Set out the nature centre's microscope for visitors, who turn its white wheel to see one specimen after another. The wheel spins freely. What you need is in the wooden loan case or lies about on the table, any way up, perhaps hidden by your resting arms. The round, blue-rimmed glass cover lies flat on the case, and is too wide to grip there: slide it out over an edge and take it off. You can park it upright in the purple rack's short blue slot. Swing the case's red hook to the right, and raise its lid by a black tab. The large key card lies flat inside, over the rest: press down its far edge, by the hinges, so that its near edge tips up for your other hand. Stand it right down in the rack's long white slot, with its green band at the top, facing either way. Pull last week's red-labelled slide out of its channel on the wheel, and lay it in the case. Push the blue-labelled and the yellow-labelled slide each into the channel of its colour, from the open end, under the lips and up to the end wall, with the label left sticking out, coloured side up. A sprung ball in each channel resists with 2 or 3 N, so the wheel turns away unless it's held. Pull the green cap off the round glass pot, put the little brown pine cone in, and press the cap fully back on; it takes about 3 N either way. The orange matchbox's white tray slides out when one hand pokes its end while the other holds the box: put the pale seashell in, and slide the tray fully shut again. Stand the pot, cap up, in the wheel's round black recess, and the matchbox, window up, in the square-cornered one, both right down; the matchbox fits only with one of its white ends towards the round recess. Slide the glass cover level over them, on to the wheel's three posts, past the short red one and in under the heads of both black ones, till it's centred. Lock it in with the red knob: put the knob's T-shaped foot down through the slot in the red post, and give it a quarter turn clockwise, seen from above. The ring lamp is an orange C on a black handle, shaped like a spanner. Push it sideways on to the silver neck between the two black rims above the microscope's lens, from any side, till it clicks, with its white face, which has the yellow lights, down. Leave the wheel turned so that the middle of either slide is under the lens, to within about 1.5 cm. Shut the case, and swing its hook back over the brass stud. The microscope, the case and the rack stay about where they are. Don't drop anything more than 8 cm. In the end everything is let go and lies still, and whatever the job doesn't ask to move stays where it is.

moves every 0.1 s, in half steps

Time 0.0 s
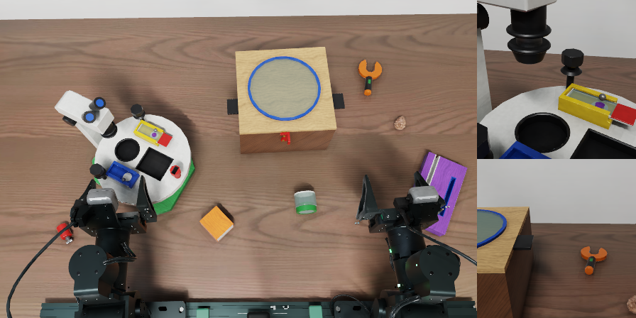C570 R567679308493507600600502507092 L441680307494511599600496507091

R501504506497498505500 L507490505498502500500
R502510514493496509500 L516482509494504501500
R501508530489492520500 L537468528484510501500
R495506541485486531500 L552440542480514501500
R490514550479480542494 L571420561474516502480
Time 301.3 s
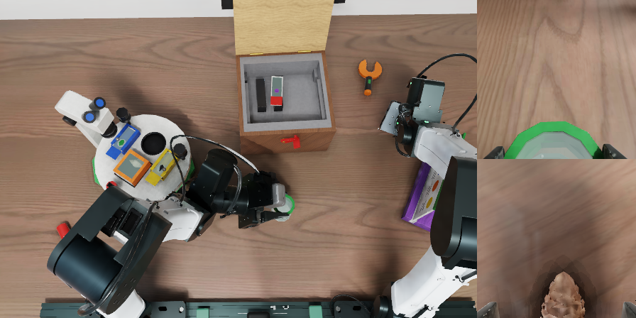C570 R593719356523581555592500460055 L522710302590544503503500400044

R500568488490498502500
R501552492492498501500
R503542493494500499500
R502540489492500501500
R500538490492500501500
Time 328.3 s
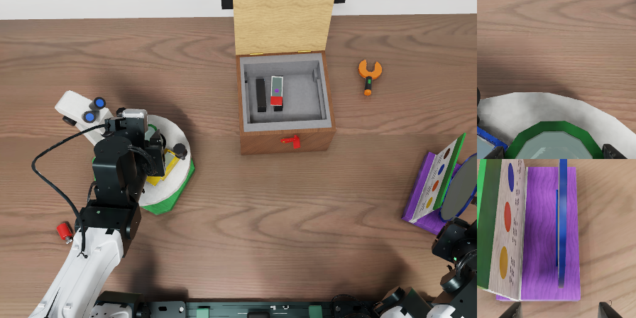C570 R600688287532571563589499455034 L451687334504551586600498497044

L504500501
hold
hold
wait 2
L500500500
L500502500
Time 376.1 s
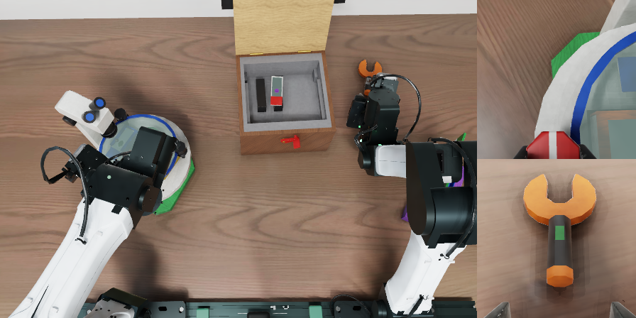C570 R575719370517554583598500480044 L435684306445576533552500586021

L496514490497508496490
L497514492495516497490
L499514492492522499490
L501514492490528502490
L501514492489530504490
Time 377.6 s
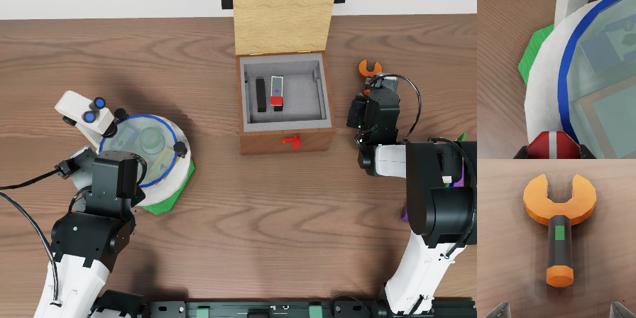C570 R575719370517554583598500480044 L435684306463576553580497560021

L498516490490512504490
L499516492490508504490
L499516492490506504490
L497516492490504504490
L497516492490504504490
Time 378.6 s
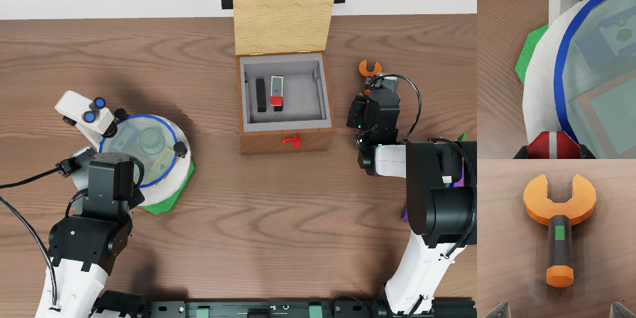C570 R575719370517554583598500480044 L435684306465576555583498556021

L499510494
L499510494
L499510494
L499510494
L499510494
L499510494
L499510494
L499508494496504501490
L499508494496508501490
L499506496496522501490
L500504498496534503490
L502504498497546505490
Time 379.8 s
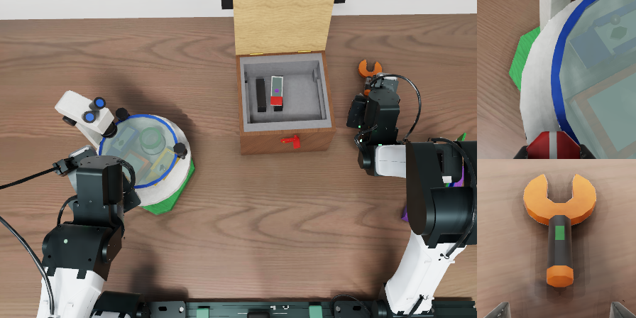C570 R575719370517554583598500480044 L434684306471576559588496548021

L504504497495552505490
L506504497495556507490
L506504497495558507490
L504496501497558509490
L503486508500558510490
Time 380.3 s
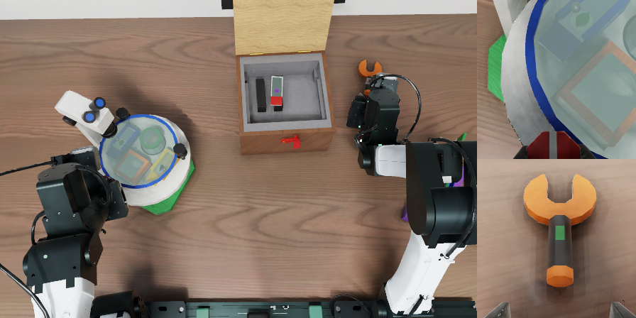C570 R575719370517554583598500480044 L434684306489576565598496521021

L503486508500558510490
L501486506500558510490
L501488506502558510490
L501488506504558510490
L499488506504558511490
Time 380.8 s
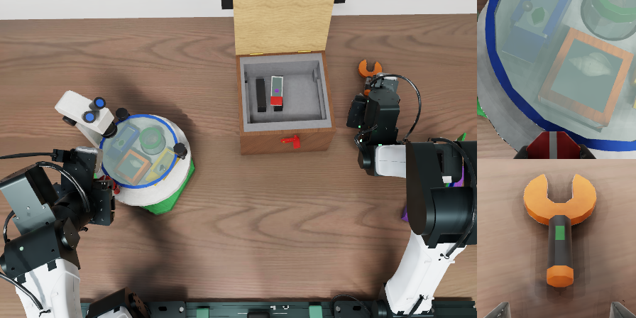C570 R575719370517554583598500480044 L434684306511576564599496487021

L497488507504558511490
L495490507506556513490
L493490507506554513490
L493490507506548513490
L490492510507542515490
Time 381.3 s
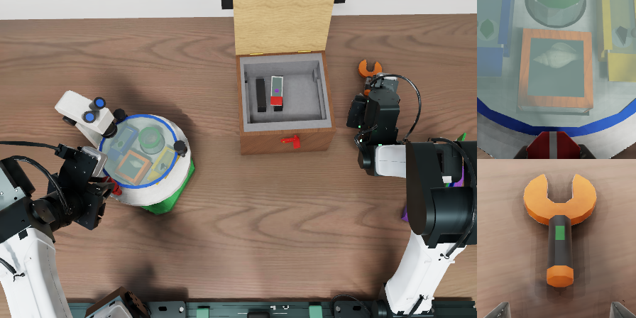C570 R575719370517554583598500480044 L435684306534575556588495453021

L492498503506530513490
L495504497504522511490
L496504499502512510490
L492504499500506510490
L494504499497504509490
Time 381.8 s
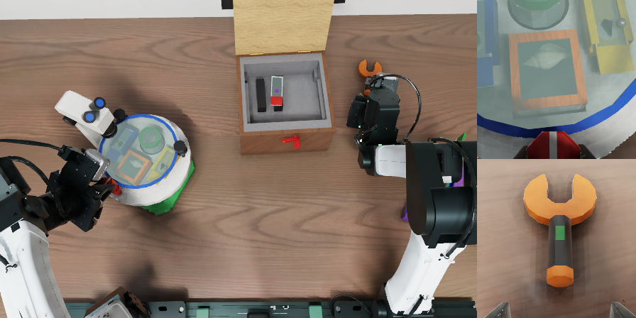C570 R575719370517554583598500480044 L436684306538574555583499444021

L494506499497502507490
L494506499495502507490
L494506499495502507490
L494506499495502505490
L494504499497502507490
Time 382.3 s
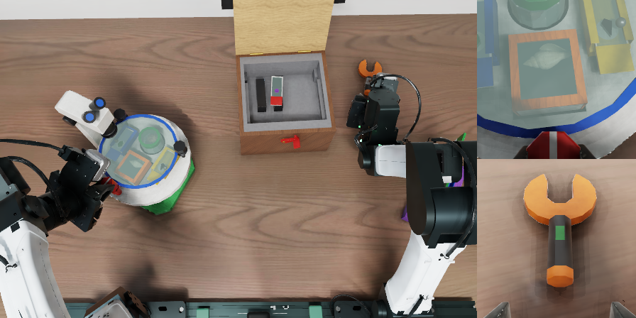C570 R575719370517554583598500480044 L436684306538574555582500443021

L494504499497500507490
L494504499495500505490
L494504499495500505490
L494504499497500505490
L494504499497500505490
L494504499497500505490
R507500507 L500498500497500507490
R515502516500502500500 L506494499499502508490
R518506535498502500500 L502496500499500508514
R519512550 L502498500497500507500
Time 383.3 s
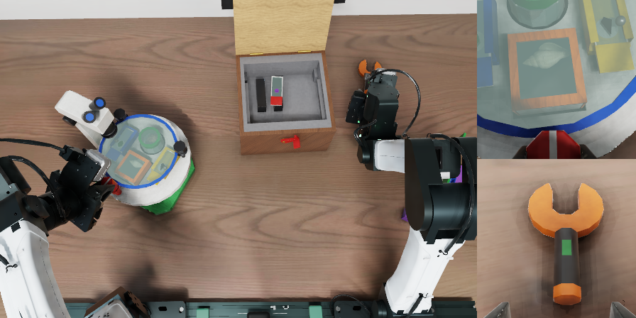C570 R574719374516554583598500481044 L436685305537577552582500443028

R524514555496502503500 L502498500499500506525
R527514552496504503500 L502482514509502503514
R524518534 L505474517512502500517
R520522519 L507472519514502500511
R517528505 L507460517521502503521
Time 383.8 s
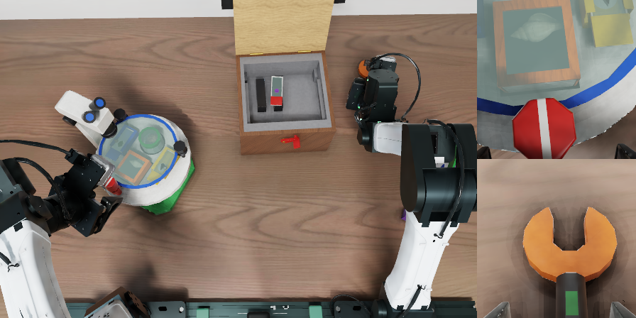C570 R576723382516555582598501480044 L435687303535580550582500443061

R516528501 L506448513525502506516
R511518502 L509440505528502509511
R505510503500502498500 L511436502530502511500
R505504503 L505448503524500508500
R509500503 L501462506517498503500
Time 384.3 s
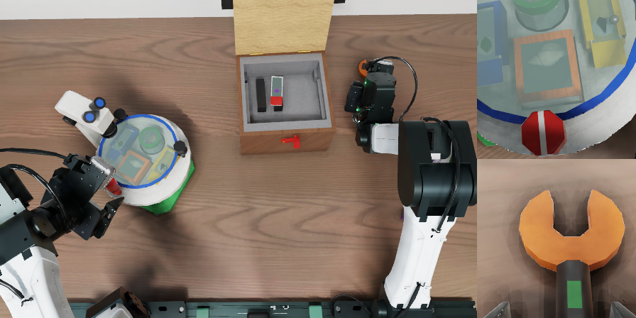C570 R576726383516556581598501480044 L436679303529574560581515443075

R510500500 L497476509510498498500
R510502500 L497478509508498499500
R510502500 L499478508508500499500
R510502500 L499478508508500499500
R510500500 L499480508508500499500
R508500501 L499478508508500499500
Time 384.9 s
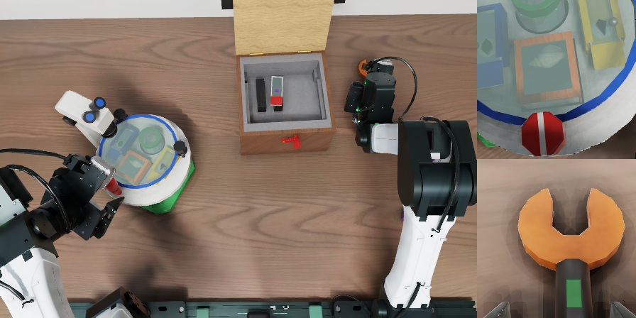C570 R576726383516556581598501480044 L437678303529574561581515443075

R506498501 L499480508508500499500
L499482508506500499500
L499490504
L496494503
hold
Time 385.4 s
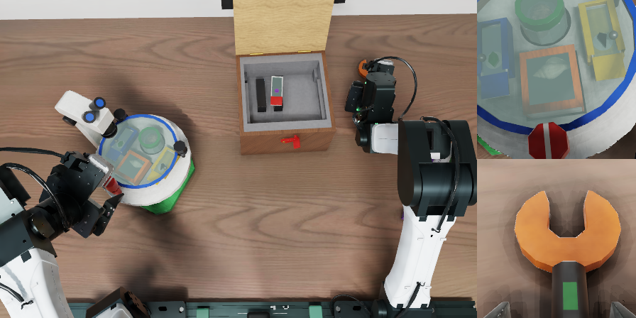C570 R576726383517556581598500480044 L437676304530572563581516443075

hold
hold
hold
R502500500500500500460
R500500500500500500460
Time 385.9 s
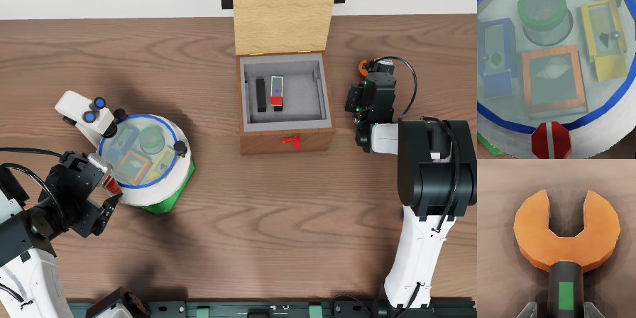C570 R576726383517556581598500480018 L436676304529572563581516444075

R500500500500500500480
R500500500500500500486
R500500500500500500486
R500500500500500500486
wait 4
R500478502502500502490
R501456504504500501490
R498442490502498502490
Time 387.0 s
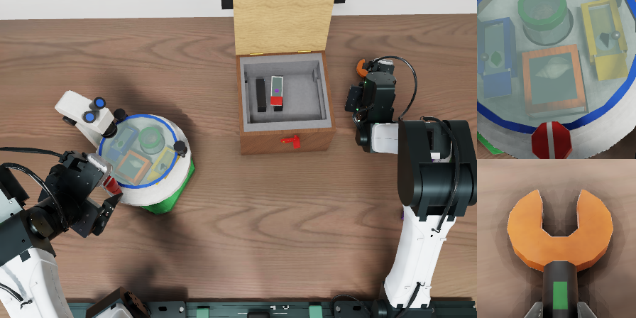C570 R576726383517556581598500480015 L436676304530572563581516444075

R496430476500496502490
R478394457508482501490
R461372438514470502490
R436364424517458503490
R415364419517450503490
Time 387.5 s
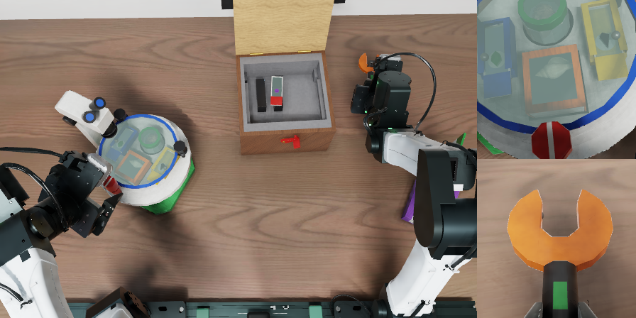C570 R572706373507552585600501491015 L436676304530572563581516444075

R402378415514446502490
R398390414514444502490
R384404414514440500490
R380414413512440500490
R373428412512440498490
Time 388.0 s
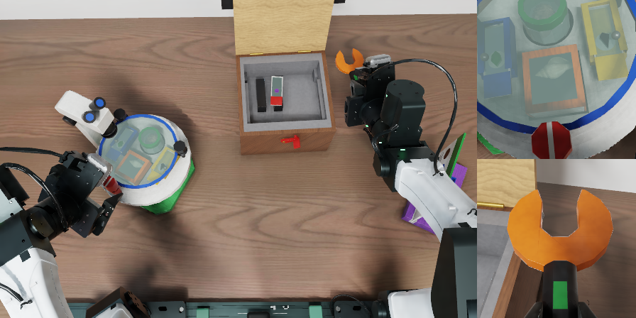C570 R555684360480544588598499522015 L436676304530572563581516444075

R369436413510442498490
R362434416512442498490
R357428421514444498490
R355440422512444498490
R353450422510446496490
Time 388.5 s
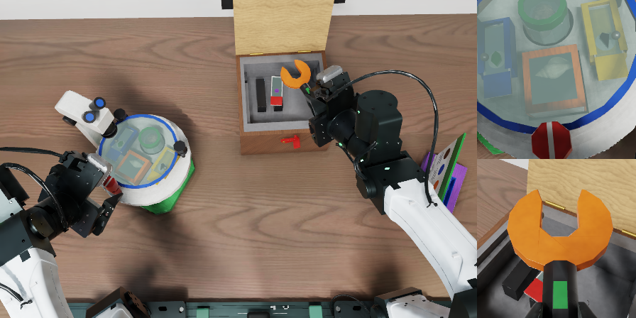C570 R531675347455541579586496551015 L436676304530572563581516444075

R349464427508448497490
R346476429503452495490
R346484431499454496490
R346496433495456495490
R350506432493460495490
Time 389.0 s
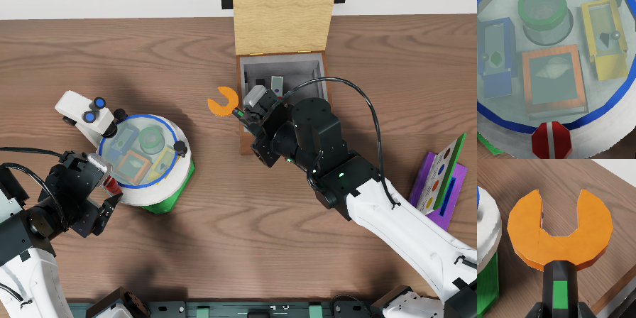C570 R496673333431544558561493579015 L436676304530572563581516444075

R350504432493462497490
R353506434489464498490
R355508436487464498490
R380504452488474500490
R402500464488480502490
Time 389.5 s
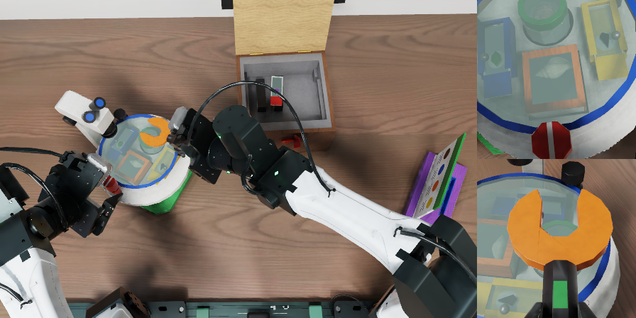C570 R469676323422549539542495591015 L436676304530572563581516444075

R434492483490490504490
R448490493495494505490
R464490494495496505490
R474492490494496503490
R482492487494496503490
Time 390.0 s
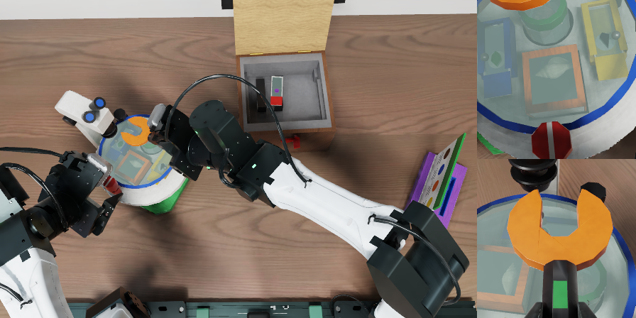C570 R460677324421550535539497592015 L436676304530572563581516444075

R487490484
R489492484
R489494484
R489494484
R491494483
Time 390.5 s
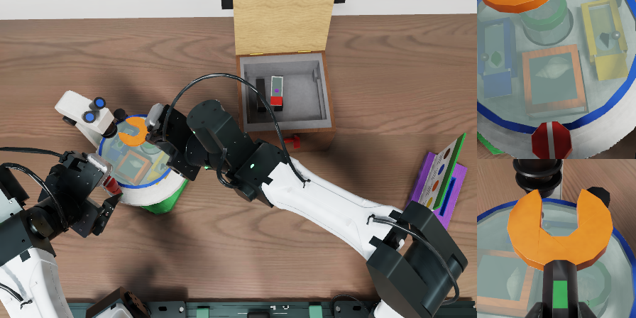C570 R459676323420550534539498592015 L436676304530572563581516444075

R494496489
R497496494
R500496498
hold
hold
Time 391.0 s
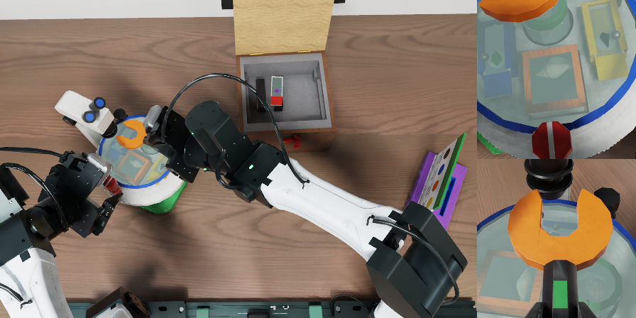C570 R458676322420550533538500593015 L436676304529572563581516444075

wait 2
R498498500
R494498499502502500490
R489498498
R484500499502506500490
R487502504502506500490
R491508508500508498490
R498508511502506498490
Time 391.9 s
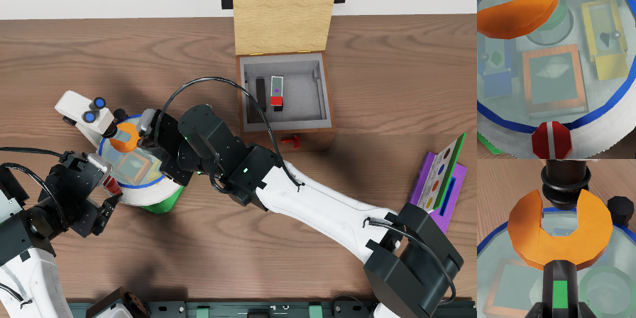C570 R456675321419549532537500593015 L436676304529572563581516444075

R500506510502506498490
R499506508
R499506508
R499506506
R501504504
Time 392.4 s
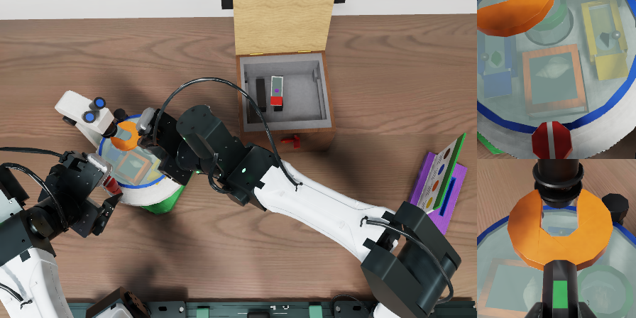C570 R456676322420550534539499592015 L436676304529572563581516444075

hold
hold
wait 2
R498498500
R496498499
R490498500
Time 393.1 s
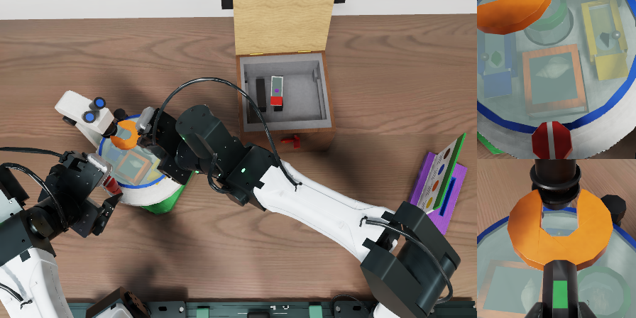C570 R455676322420549535540499592015 L436676304529572563581516444075

R488500502
R489502504
R491502506
R492500503
R494500503
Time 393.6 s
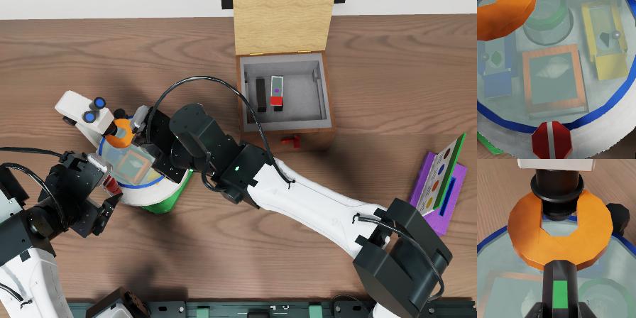C570 R453676323420549535540499592015 L436676304529572563581516444075

hold
hold
hold
hold
R498500498
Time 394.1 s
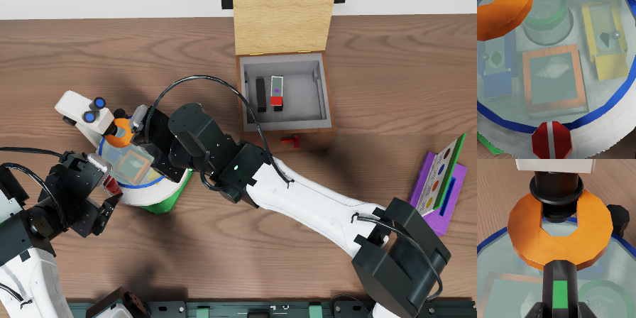C570 R453676323420549535540499592015 L436676304529572563581516444075

R494500499
R486500502
R479500506
R475500506
R475500508
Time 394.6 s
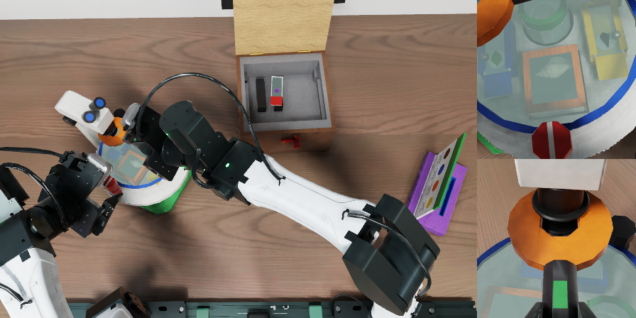C570 R449676324420550535540499592015 L436676304529572563581516444075

R477500508
R481500505
R487500504
R490500502
R494500501
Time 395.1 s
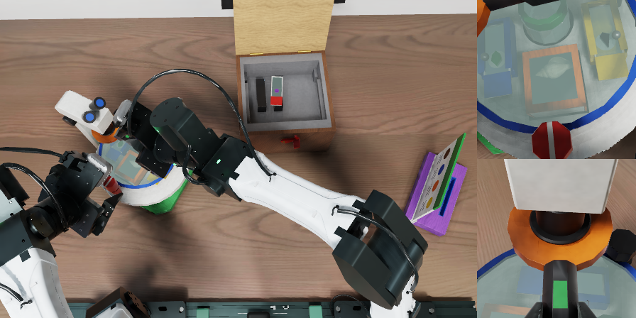C570 R446676325421550535540499592015 L436676304529572563581516444075

R496500499
R496500499
R496502499
R496500499
R496502499
R496500499
R496502499
R496502499
hold
R496502499
R496502499
hold
R508504501
R518506501498500500490
R518506501498500500514
R518506501498502500511
R518508501498502498508
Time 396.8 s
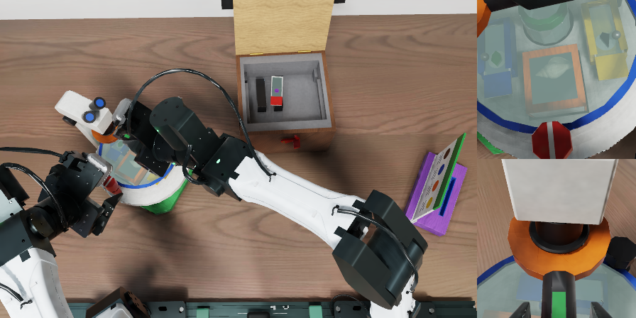C570 R446675325420548535540499592026 L436676304529572563581516444075

R522514498
R522514498
R522514498
R520512499497500496515
R514502498498500498515
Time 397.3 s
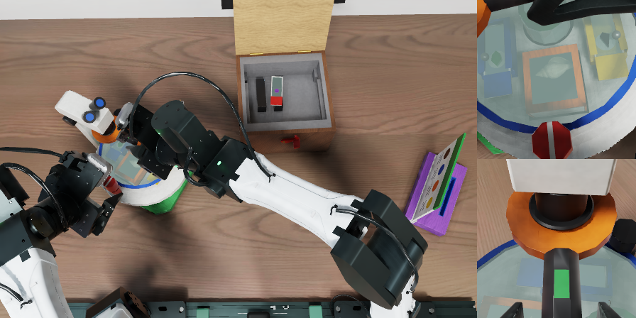C570 R447678325421551535540500592033 L436676304529572563581516444075

R510490500500500502507
R509484503
R505484503
R503490504
R511490496
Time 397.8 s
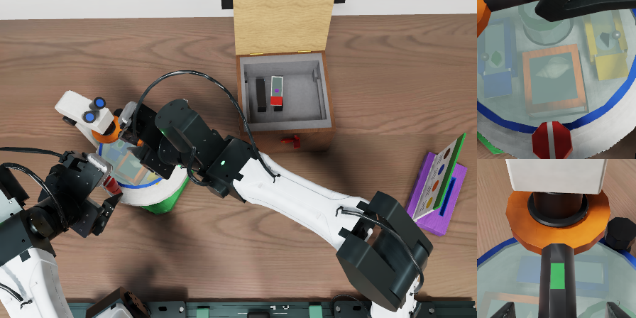C570 R449677324421551534540500592040 L436676304529572563581516444075

R525484490
R544474484
R558466484
R591474499501500504500
R616486514501500506500
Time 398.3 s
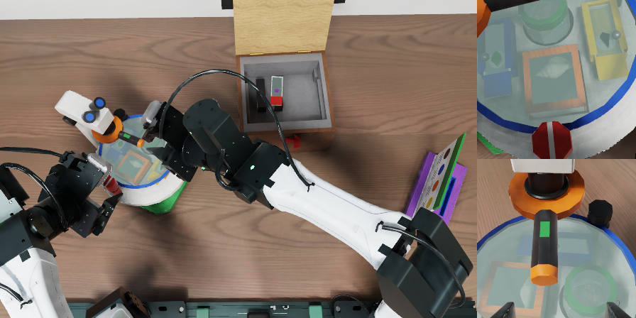C570 R462671323420549536542502591040 L436676304529572563581516444075

R635496531501500508500
R640498535504496510500
R636496537504492511500
R632496538504490511500
R626492549504488513500
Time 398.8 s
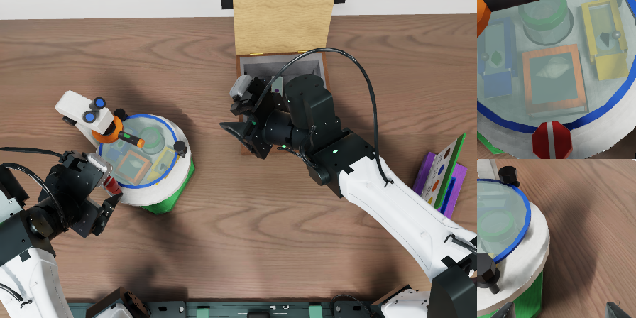C570 R492669333420543541548504588040 L436676304529572563581516444075

R622488558506486513500
R620490561506484513500
R616494563504484513500
R613494576506484513500
R612494582506484513500
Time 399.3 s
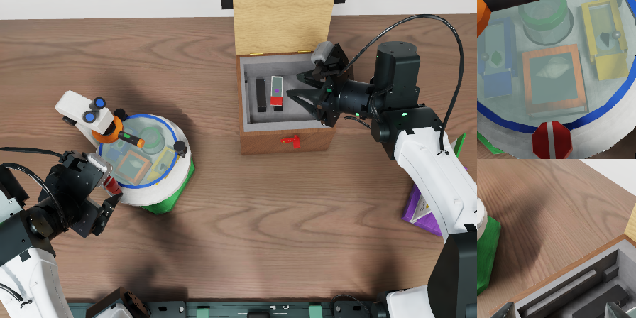C570 R525667350417536543549509587040 L436676304529572563581516444075

R607494591509484515500
R606492597511484516500
R597494605513486516500
R590496610513488516500
R570500612511488516500
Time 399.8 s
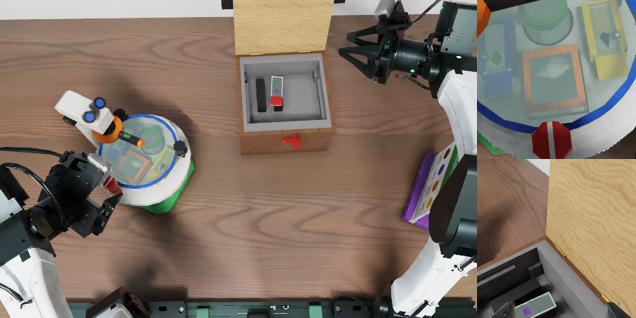C570 R549665372414527543547511588040 L436676304529572563581516444075

R556506612509490517500
R535510612505492515500
R523516610501494516500
R507520590494494515500
R498524573492496514500
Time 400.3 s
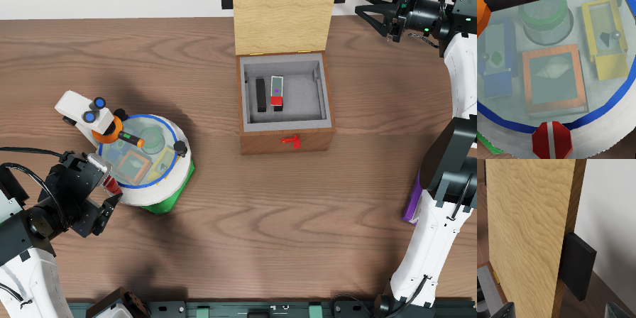C570 R557663394411517543544508589040 L436676304529572563581516444075

R492526550490496512500
R490526536492496510500
R490526524491496508500
R491530516493496505500
R490532512492496503500
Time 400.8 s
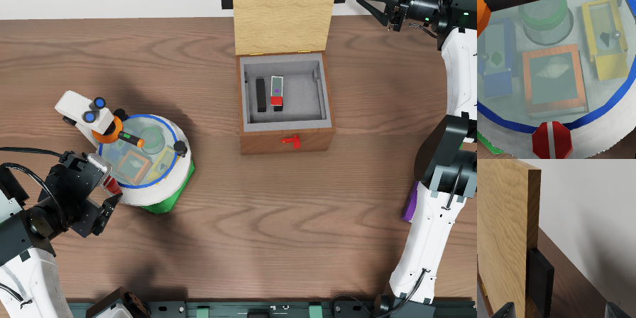C570 R558662399411514543544511589040 L436676304529572563581516444075

R490534510494496503500
R490534510494498503500
R490536510494498501500
R489538506490498502500
R491532506492498501500
